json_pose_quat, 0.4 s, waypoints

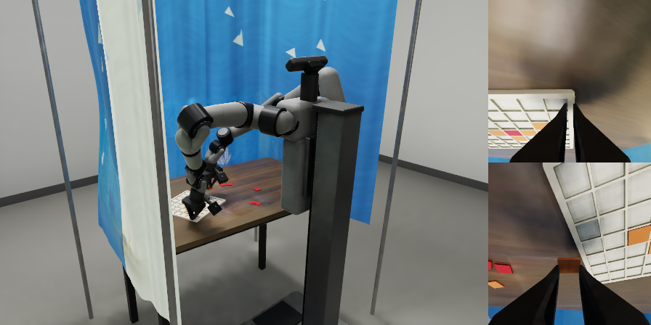R 431 131 48, 21 0 -98, -2 100 -1, 24. L 276 313 17, 24 9 -97, -35 94 0, 7. Camera -852 983 719, 72 -60 -34, -64 -77 0
{"right": {"position": [0.431, 0.131, 0.048], "rotation": [0.104, -0.009, 0.994, -0.002], "gripper": 0.024}, "left": {"position": [0.276, 0.313, 0.017], "rotation": [0.127, -0.178, 0.976, 0.022], "gripper": 0.007}}

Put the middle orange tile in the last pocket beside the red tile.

{"right": {"position": [0.391, 0.202, 0.047], "rotation": [0.102, -0.120, 0.988, 0.010], "gripper": 0.018}, "left": {"gripper": 0.002}}
